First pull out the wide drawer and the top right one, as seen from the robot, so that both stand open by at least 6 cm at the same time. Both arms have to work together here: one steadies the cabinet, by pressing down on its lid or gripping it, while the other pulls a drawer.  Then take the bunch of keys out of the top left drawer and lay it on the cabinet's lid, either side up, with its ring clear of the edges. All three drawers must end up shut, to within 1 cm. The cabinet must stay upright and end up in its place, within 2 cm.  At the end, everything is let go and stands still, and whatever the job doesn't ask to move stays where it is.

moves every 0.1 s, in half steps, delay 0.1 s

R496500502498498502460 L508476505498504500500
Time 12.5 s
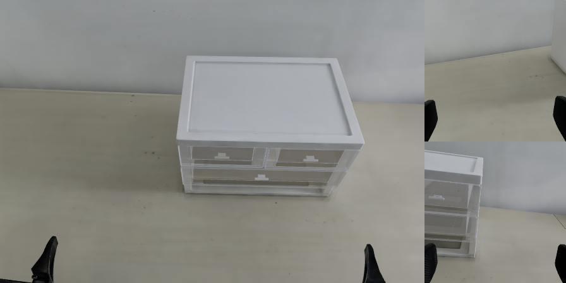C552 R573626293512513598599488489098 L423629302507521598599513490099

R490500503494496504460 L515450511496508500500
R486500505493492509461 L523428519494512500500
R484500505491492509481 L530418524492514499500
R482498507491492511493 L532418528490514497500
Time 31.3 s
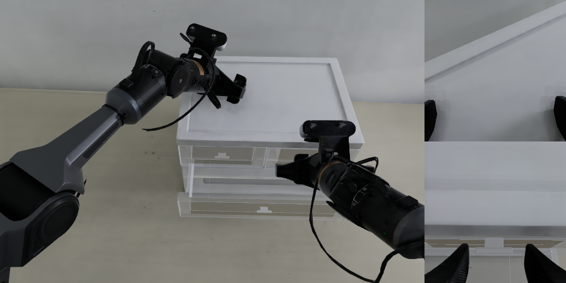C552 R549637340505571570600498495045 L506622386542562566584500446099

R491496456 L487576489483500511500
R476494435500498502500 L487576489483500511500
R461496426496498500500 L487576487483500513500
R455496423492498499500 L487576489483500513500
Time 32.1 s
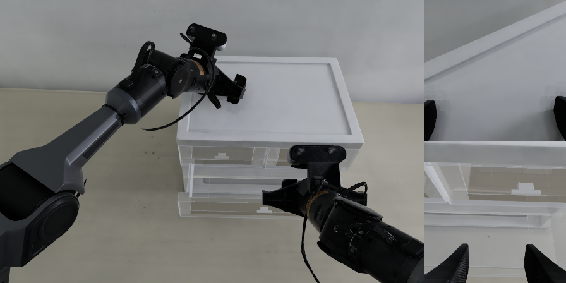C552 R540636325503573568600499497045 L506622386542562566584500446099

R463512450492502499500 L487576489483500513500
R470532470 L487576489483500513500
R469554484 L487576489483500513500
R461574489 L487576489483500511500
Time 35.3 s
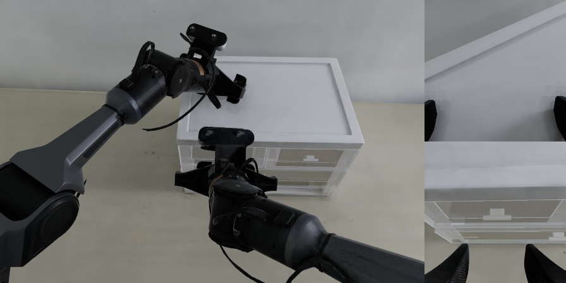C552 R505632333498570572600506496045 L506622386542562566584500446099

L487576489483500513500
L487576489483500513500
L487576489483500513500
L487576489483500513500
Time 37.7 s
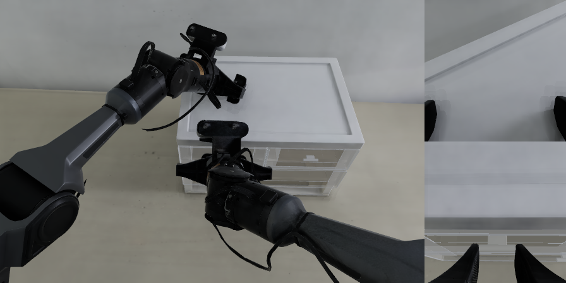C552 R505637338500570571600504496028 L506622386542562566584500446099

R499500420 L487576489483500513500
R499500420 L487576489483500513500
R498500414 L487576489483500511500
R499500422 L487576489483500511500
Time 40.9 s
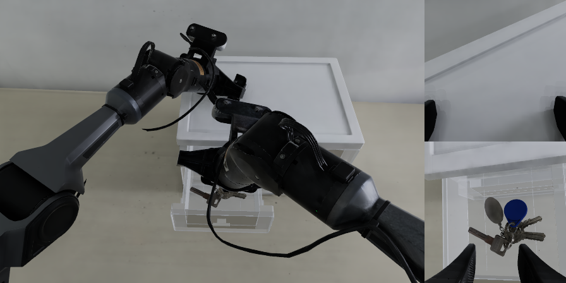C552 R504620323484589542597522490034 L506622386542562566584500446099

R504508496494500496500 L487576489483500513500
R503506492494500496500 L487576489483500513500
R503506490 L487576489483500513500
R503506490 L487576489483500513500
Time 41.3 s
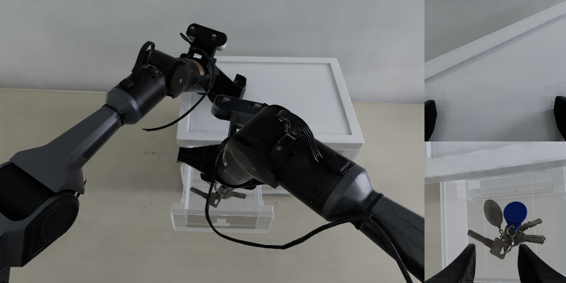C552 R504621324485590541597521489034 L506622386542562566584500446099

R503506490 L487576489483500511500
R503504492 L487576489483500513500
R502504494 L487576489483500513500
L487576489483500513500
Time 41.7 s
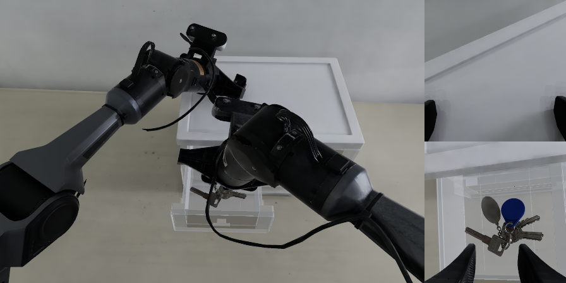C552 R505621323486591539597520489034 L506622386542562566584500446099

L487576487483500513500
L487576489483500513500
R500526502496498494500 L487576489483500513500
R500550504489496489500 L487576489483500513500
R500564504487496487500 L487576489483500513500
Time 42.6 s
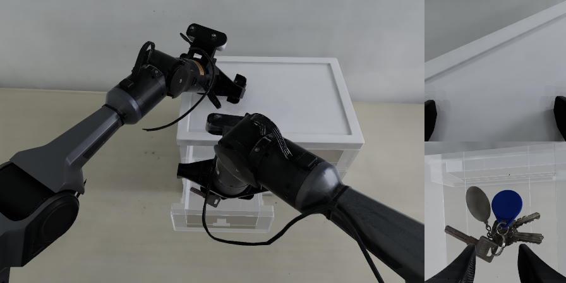C552 R505633323492595531599511490034 L506622386542562566584500446099

R497536508 L487576489483500513500
R499526508 L487576489483500513500
R499514508 L487576489483500513500
R501506508502502502466 L487576489483500513500
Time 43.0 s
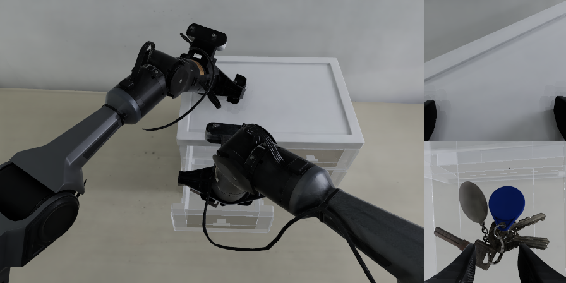C552 R505637323492595530599511491034 L506622386542562566584500446099

R501504508502502502466 L487576489483500513500
R500502506502502502480 L487576489483500513500
R502508504500502500495 L487576489483500513500
R504510502 L487576489483500513500
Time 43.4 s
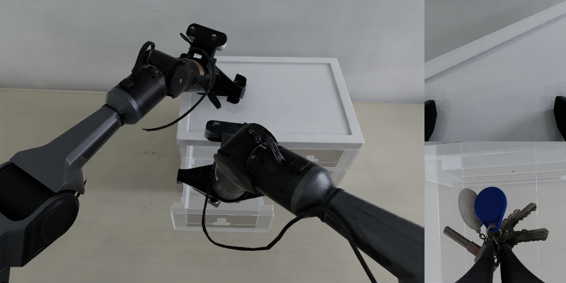C552 R504636324490594532599513491004 L506622386542562566584500446099

R504510502 L487576489483500513500
R504484500502500500496 L487576489483500513500
R504460500506500504496 L487576489483500513500
R510428501511504511496 L487576489483500511500
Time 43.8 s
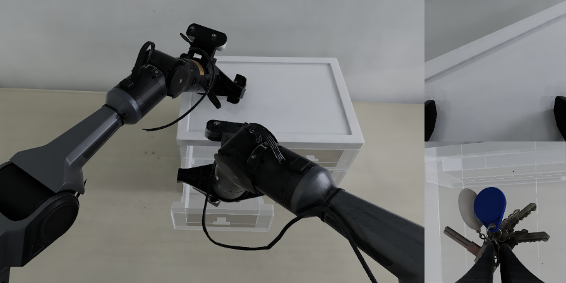C552 R504636324490594532599514491004 L506622386542562566584500446099

R516398503515508519496 L487576489483500511500
R523370509522514529500 L487576489483500513500
R523352511526518536500 L487576489483500513500
R517358511526516536500 L487576489483500513500
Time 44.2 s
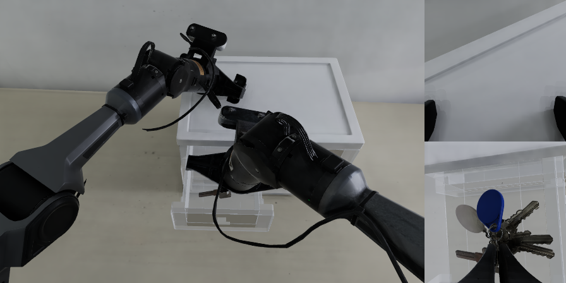C552 R509623325484590540596523486002 L506622386542562566584500446099

R515372509524514534498 L487576489483500513500
R504410504518508523498 L487576489483500513500
R496438502513504515498 L487576489483500513500
R492456503509500511498 L487576487483500513500
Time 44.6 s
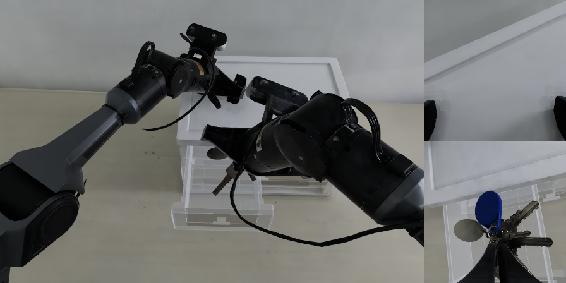C552 R511612326478585547592534481002 L506622386542562566584500446099

R492460501509498509498 L487576489483500511500
R492460503509498509498 L487576489483500511500
R492460501509498507498 L487576489483500513500
R492466501509498507498 L487576489483500513500
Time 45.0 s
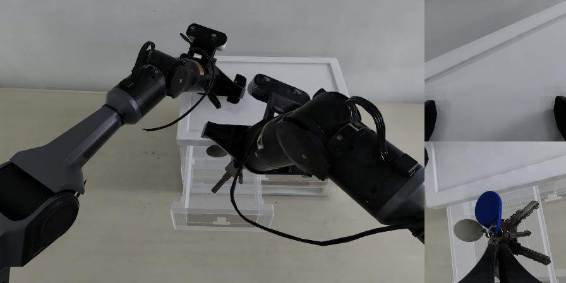C552 R511610326476584548591537481002 L506622386542562566584500446099

R496480500506498504498 L487576489483500513500
R496492500 L487576489483500513500
R496496500 L487576489483500513500
R496498500 L487576489483500513500
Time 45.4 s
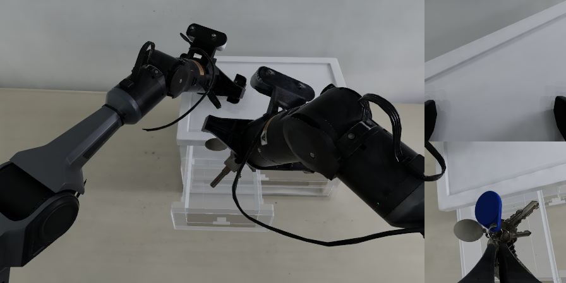C552 R511607326475583550591538482002 L506622386542562566584500446099

L487576489483500513500
L487576487483500511500
L487576489483500513500
L487576489483500513500
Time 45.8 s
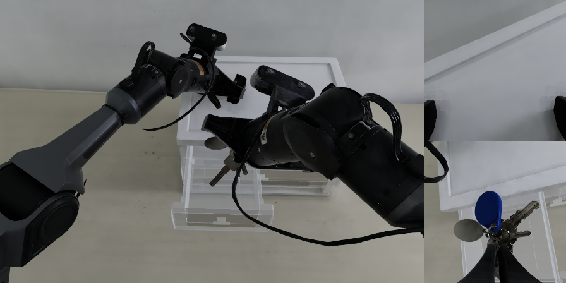C552 R511607326475583550591539482002 L506622386542562566584500446099

L487576489483500513500
L487576487481500513500
L487576489481500513500
L487576489483500513500
R519502517498504502498 L487576487483500513500
R538502536498506506498 L487576487483500513500
R558502552497508508498 L487576489483500513500
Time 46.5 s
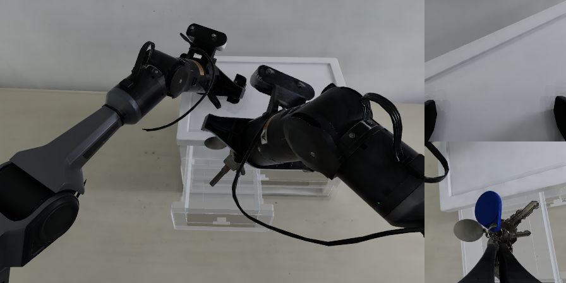C552 R512607328474582550590539482002 L506622386542562566584500446099

R564504560497510508498 L487576489481500513500
R564506562497510508498 L487576489481500513500
R543508543496506506498 L487576489483500513500
R543508545496506506498 L487576489483500513500
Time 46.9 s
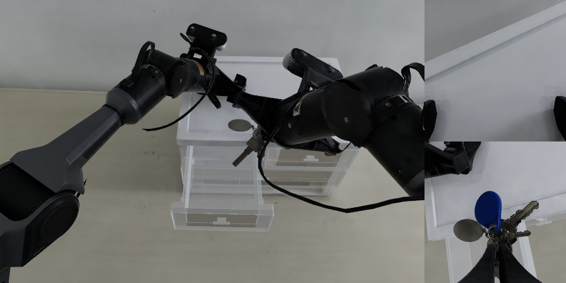C552 R523607337474582551587543476002 L506622386542562566584500446099

R549506551497508508498 L487576489483500511500
R562508562497510510498 L487576489483500511500
R547508545496508506498 L487576489483500513500
R547508545494506506498 L487576489483500513500
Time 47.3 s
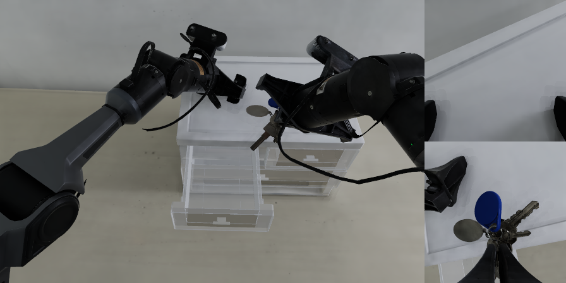C552 R530607344473581552585546473002 L506622386542562566584500446099

R551508551495508508498 L487576489483500513500
R564510556493508511498 L487576489483500513500
R549514537492506507498 L487576489483500513500
R540522533492504507498 L487576487483500511500
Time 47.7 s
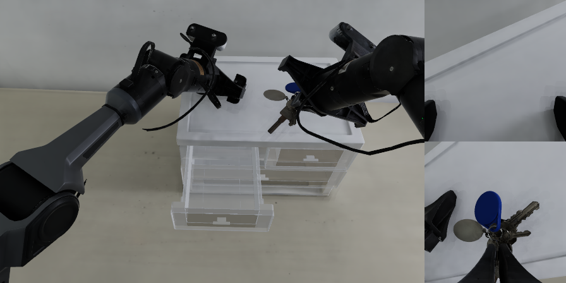C552 R539607353472580553581549469002 L506622386542562566584500446099

R534526532492504507498 L487576487483500511500
R532526530492504507498 L487576489483500513500
R526532524494504504498 L487576489483500513500
R517534517494502504498 L487576489483500513500
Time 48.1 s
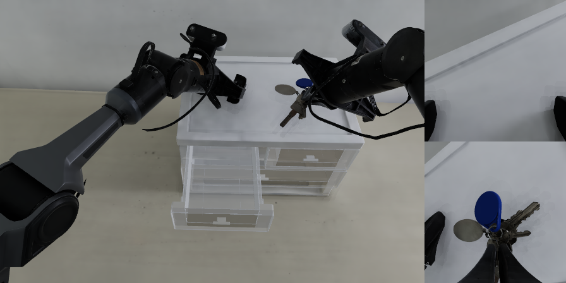C552 R545610358472580553579551466002 L506622386542562566584500446099

R511534515 L487576489481500513500
R509530511 L487576487481500513500
R507530508 L487576487483500513500
R504530506 L487576489483500513500
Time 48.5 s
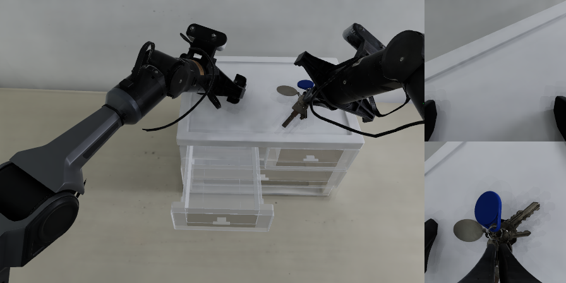C552 R545612360471580553579551466002 L506622386542562566584500446099

R504532506 L487576489481500513500
R506532506 L487576489481500513500
R506534506 L487576487483500513500
R506532506 L487576487483500513500
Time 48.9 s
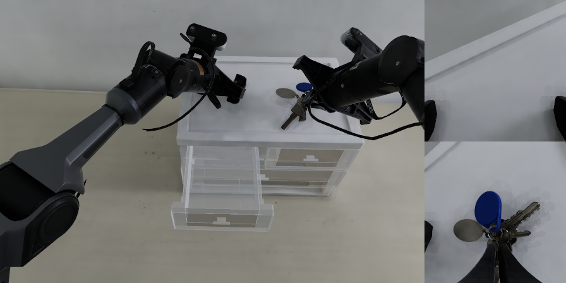C552 R545615361471580553579551466002 L506622386542562566584500446099

R506528504 L487576489483500513500
R506528502494502500498 L487576489483500513500
R508528499494502500498 L487576489483500513500
R508528499492502501498 L487576489483500513500
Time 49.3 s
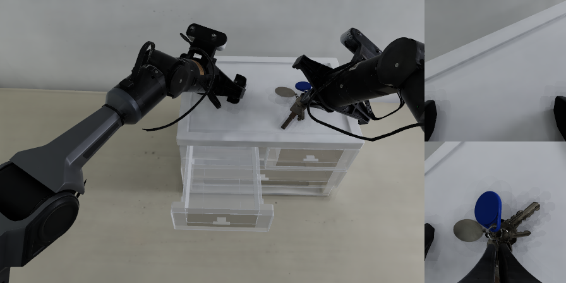C552 R545615362470579554578553467002 L506622386542562566584500446099

R508528497492500501498 L487576489483500511500
R508528497492500501498 L487576489483500513500
R508526497492500499498 L487576489483500513500
R506524498494500498498 L487576489483500513500
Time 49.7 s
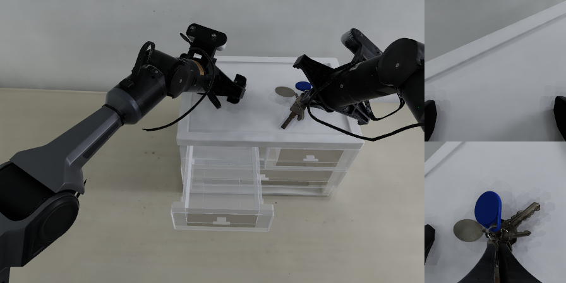C552 R545615362469578554577554466002 L506622386542562566584500446099

R506522498494498496498 L487576489483500511500
R506522498494498496498 L487576489483500513500
R504520498496498496520 L487576489483500513500
R504520496496498496520 L487576489483500513500
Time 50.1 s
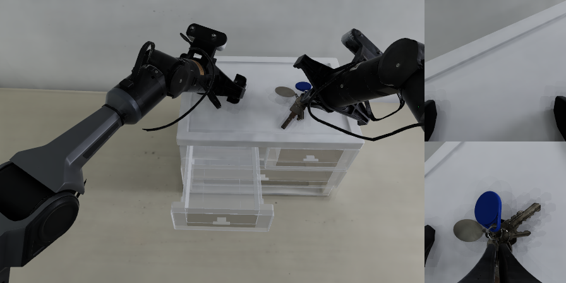C552 R546616362470579553577553465007 L506622386542562566584500446099

R502512496496500498514 L487576489483500513500
R498484500 L487576489483500513500
R498486500 L487576489483500513500
R498486500 L487576489483500513500
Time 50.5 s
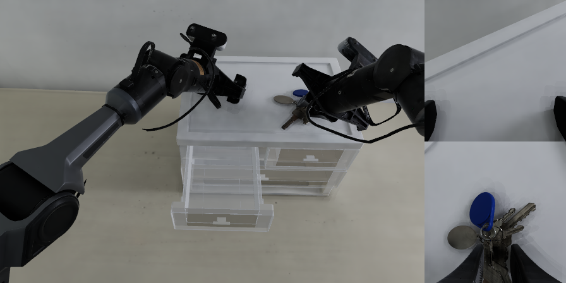C552 R546620362470581551578551464021 L506622386542562566584500446099

R501464490 L487576489483500511500
R507442482 L487576489483500511500
R489440459508496497524 L487576487483500513500
R470448442514492493524 L487576489483500513500
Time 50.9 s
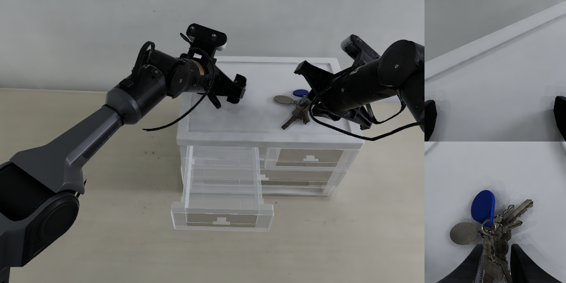C552 R547615359471581551578550464032 L506622386542562566584500446099

R460464437515490491513 L487576489483500513500
R446484437517488489500 L487576489483500513500
R442492438519488489500 L487576489483500513500
R440496438521486489500 L487576489483500511500
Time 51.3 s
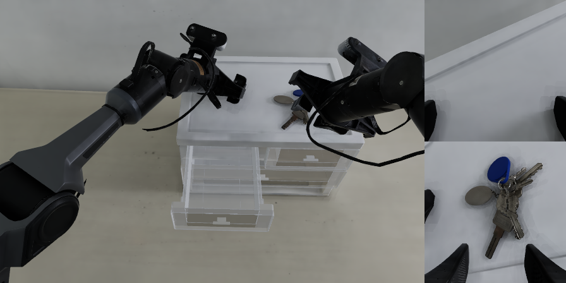C552 R540613348473580554584547472045 L506622386542562566584500446099

R457494459518490493500 L487576489483500513500
R457494459518492493500 L487576487483500513500
R453494451520490493500 L487576489483500513500
R442496440521488491500 L487576489483500513500
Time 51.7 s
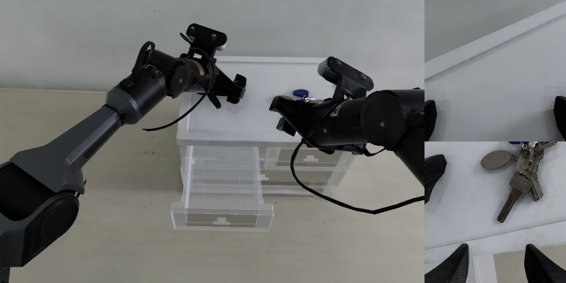C552 R533614339475578558589543481045 L506622386542562566584500446099

R455492457516492495500 L487576489483500513500
R457492457516492495500 L487576489483500513500
R453494451518490493500 L487576489483500513500
R442498438519486491500 L487576489483500513500
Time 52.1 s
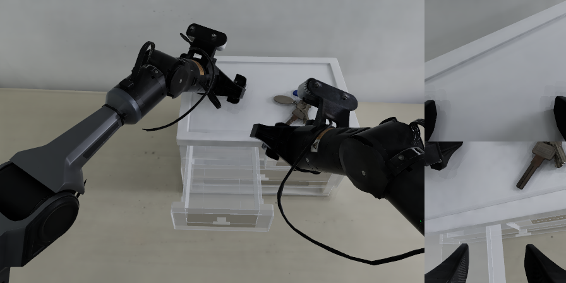C552 R526615330476575562592538489045 L506622386542562566584500446099

R455494457516490495500 L487576489483500513500
R457494455518490495500 L487576489483500513500
R451496449518488493500 L487576489483500513500
R440498436520486493500 L487576489483500513500
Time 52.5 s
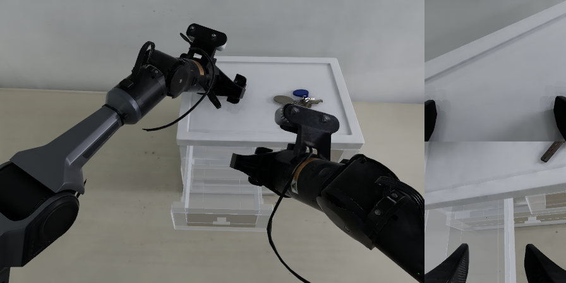C552 R519615322477571566595532498045 L506622386542562566584500446099

R457496455514490495500 L487576489483500511500
R463500452514492493500 L487576489483500513500
R460504444513492491500 L487576489483500513500
R451508431515490489500 L487576489483500513500
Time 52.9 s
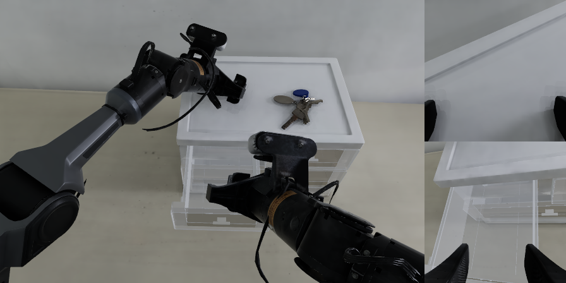C552 R512616315475567570596528507045 L506622386542562566584500446099

R467504450511494491500 L487576489483500513500
R475522458507502488500 L487576489483500511500
R475546458503506482500 L487576489483500513500
R480550463501508482500 L487576487483500513500
